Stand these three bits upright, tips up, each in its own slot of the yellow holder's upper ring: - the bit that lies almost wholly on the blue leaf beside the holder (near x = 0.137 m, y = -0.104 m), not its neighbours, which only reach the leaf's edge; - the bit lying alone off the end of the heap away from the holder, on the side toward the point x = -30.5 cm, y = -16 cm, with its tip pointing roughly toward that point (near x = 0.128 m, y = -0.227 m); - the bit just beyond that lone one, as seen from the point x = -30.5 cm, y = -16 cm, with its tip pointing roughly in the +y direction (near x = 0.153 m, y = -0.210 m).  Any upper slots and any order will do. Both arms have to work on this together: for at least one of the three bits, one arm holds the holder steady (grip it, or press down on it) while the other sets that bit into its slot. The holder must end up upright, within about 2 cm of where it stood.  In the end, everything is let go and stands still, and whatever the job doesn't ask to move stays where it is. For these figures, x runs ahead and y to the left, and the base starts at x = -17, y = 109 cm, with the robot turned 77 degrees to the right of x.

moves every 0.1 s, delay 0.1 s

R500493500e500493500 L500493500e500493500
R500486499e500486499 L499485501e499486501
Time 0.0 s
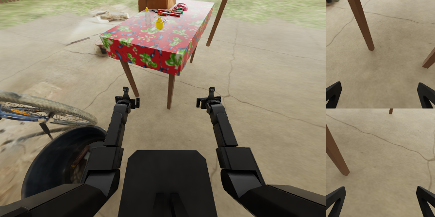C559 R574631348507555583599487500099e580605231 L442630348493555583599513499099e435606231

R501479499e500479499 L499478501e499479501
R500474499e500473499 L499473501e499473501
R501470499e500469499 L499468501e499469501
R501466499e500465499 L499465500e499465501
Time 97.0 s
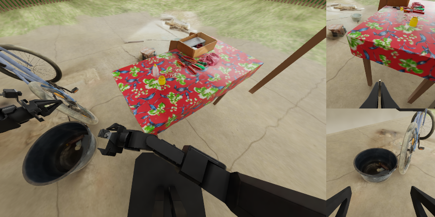C559 R430607273404527511511499599083e550606246 L374592315554534577582499442003e366516234

hold
hold
R510499511500501499500 L513500508500501499497
R521500522499502498500 L526501515501502499497
R529501532500503498500 L538498521503503497497
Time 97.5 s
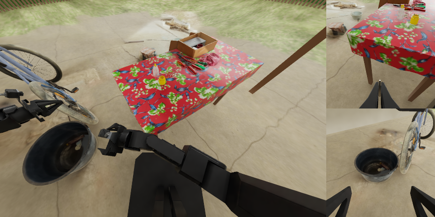C559 R435609277405529511512502599083e553606248 L378593317554536576582500442003e366517235

R522498527502503499500 L535496519503504496497
R520497523501503499500 L534495519503504496497
R522496523e520493516 L532495522503502497497
R529497533501503499500e526491520 L540494525504503496497
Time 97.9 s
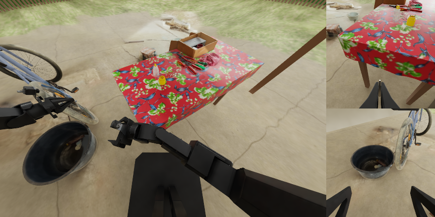C559 R441609283405529513514503599083e559605251 L387594322556535575580500440003e367520237

R523499527503503498500 L534494519504504496497
R520496522501503499500 L532494518504503496497
R522496523500502499500 L532495521503502497497
R529497532501504499500 L541494524504504496497
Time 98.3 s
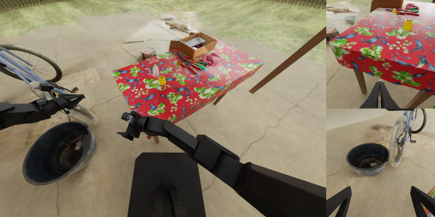C559 R449609292406531515517502599083e566603255 L397596327559533574578499438003e367524240

R522498527502504499500 L533493519504503496497
R520498522501502499500 L531493518503503497497
R522497524500502499500 L532495520503503498497
R530499535501504498500 L540493525504504496497
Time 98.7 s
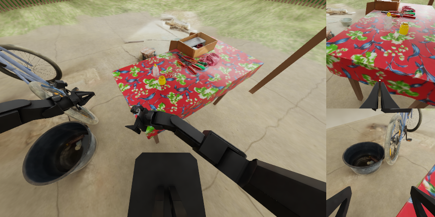C559 R458608301407532519520501598083e571601258 L408596334561530573577499436003e369529243

R523499526501503498500 L533494518503503496497
R522501524500503498500 L529493517503502497497
R524501525499503499500 L531494520503503498497
R531502534501504497500 L539492524504504497497e510523516
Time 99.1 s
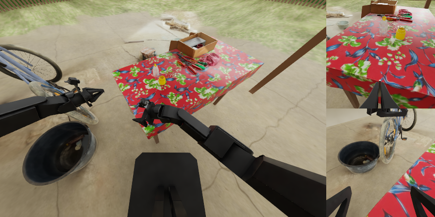C559 R466608309408533521523501597083e577598261 L419597339565527571574498433003e371535248

R523501527501503497500 L531493519503503497497e508519511
R521501525500503498500 L526494517503501497497
R523501526499503499500 L527503515501501499497
R531503535500505498500 L538502519502503497497
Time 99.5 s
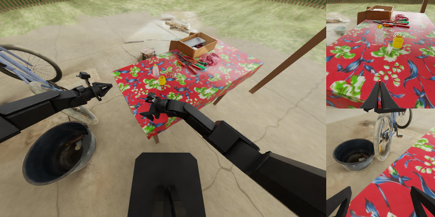C559 R474609318409535524525501597083e582595265 L429596346567524570572499431003e374541253

R524501528500504498500 L529499515502503497497
R522502525500503499500 L523495518502501498497
R523502527500503500500 L521498522502500499497
R531504536500505498500 L531499525502502498497
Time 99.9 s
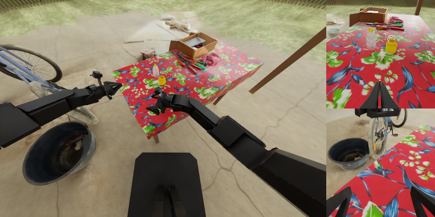C559 R481609327410535527529500596083e586592268 L441597351570521568570499428003e378547259

R524502528500504498500 L526499518
R521502526500504499500 L522499518502501499497
R522503527500504500500 L523503519
R530504535500506499500 L532502524501501498497
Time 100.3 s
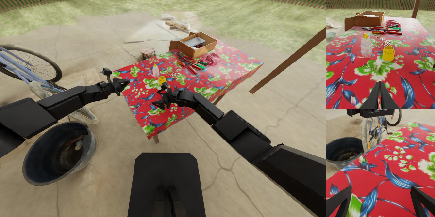C559 R489611336412536530532500595083e589589271 L451597357572519567568499427003e383552266

R525502528500505499500 L527500516501503498497
R523503526499504499500 L522501517501501499497
R523503528499504500500 L523502520501501500497e520512517
R529504537500506499500 L532502523502502499497
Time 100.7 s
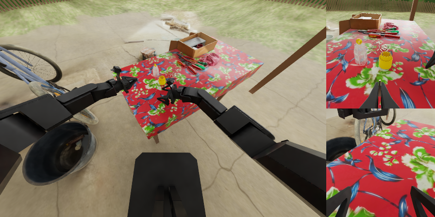C559 R497612347413535535537500593083e591585275 L464600363575517563565499424003e391557273

R524502528500505499500 L525497519502500497497
R523504526500504499500 L520496520502500498497
R524505528500504500500 L520497523502500499497
R530507536500506498500e499488513 L529498525501501498497
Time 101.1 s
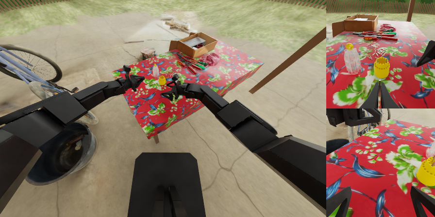C559 R504613355414535538540501591083e591582278 L472600369576515563564500423003e398561279

R523504527500505499500e499492509 L526498516
R520503526499505501500 L519503514501501500497
R519504527500504500500 L517506515
R523504533500505499500 L520505518500500499497
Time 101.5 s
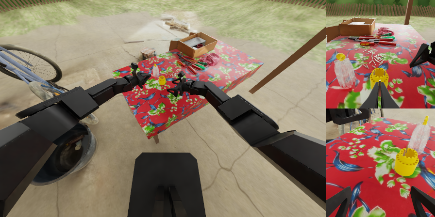C559 R514615366417535543546500589083e591578282 L481600373578513562562499422003e406562285

R513502523 L519501513
R508505517499502499500 L516505513501501499497
R504506512 L513507513
R502503510499501500500 L512508513
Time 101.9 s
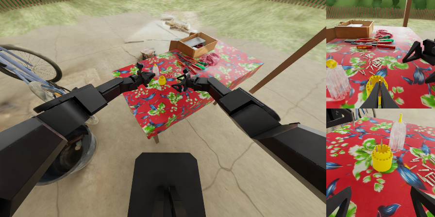C559 R520616374418534546549500587083e590574287 L487602377579510560561499421003e413563289

R500500507 L511506510501500500497
R495499501 L507507509
R494499500 L505509509500499500497
R493498500 L504504506
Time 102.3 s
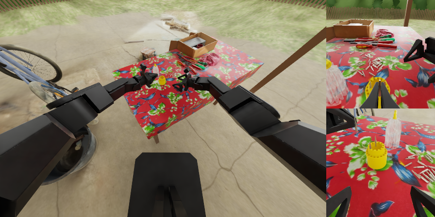C559 R521617375419535547550500586083e590572289 L491606379579508560561499420003e418564292

R493498500 L504503506
R493498500 L504502506501500499497
R495498501 L506504506
R499498501 L507506506
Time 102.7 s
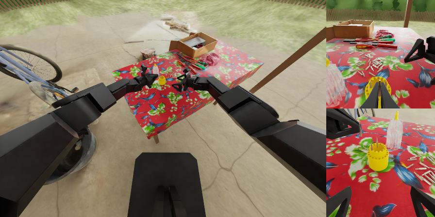C559 R520617375418534547550501587083e589572289 L492608380580507560560499420003e421564294

L505504506
L503500505
L502498504
L502497503
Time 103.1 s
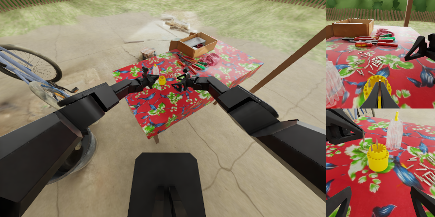C559 R520616375418534547550501587083e589572289 L492609381579507560561499420003e424565295

L502497503
L502497503
L502497503
L502497502
L502498501
hold
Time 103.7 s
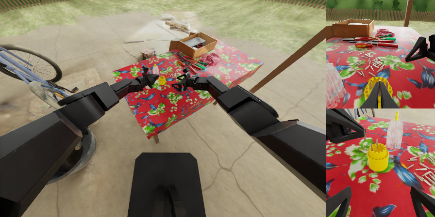C559 R520616375418534547550501587083e588572290 L493609382579507560561499420003e424564295

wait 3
R492502504
R482505508
R475507508
R475507505
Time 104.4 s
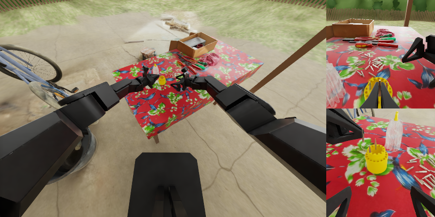C559 R515617378418534547549500587083e585571292 L493609382579507560561499420003e424564295

R485508504
R495506503
R495505503
R492504503
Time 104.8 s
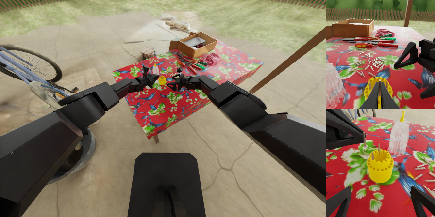C559 R511619379419534547550500587083e578569296 L493609382579507560561499420003e424564295

R488503502
R488503502
R491504502
R492504502
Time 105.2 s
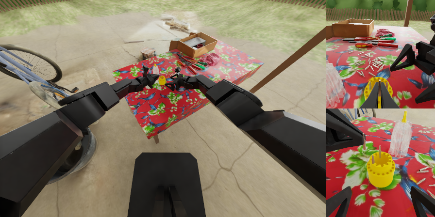C559 R508620380418534547550500587083e575568297 L493609382579507560561499420003e424564295

R493503501
R495502500
R497502499
R498501499
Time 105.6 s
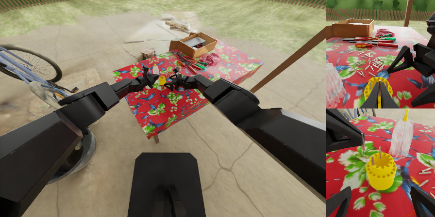C559 R507621381418534547550500587083e573567299 L493609382579507560561499420003e424564295

R498500499
R498500499
R498500499
hold
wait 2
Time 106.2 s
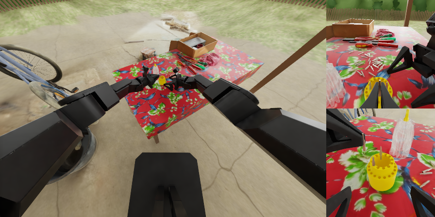C559 R506621381418534546550501587083e570565300 L493609382579507560561499420003e424564295

hold
R494501504
R488502507
R483501510
R485494512
R497502508499501497500
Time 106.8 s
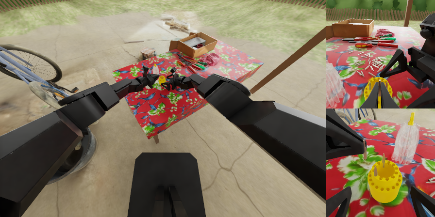C559 R499621384418533546549501587083e562561304 L493609382579508560561499420003e424564295

R504506503 L500498500
R503506504 L500498500
R502509503 L498499501
R493497507 L497498501
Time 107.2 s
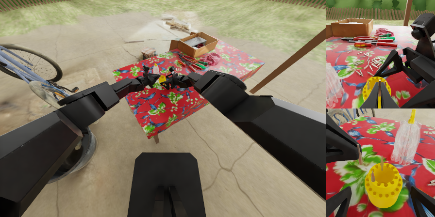C559 R500621384419535547550501586083e558557306 L494607381580508560560499420003e424564295

R493500505 L498500501
R493499504
R496502502
R495497504
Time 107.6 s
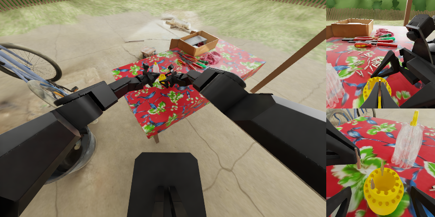C559 R498619385419535547550500587083e556555307 L494605381580508560560499420003e422563295

R497498505 L498498501
R497498504 L497498502
R496500505 L497498501
R494498505 L498500501
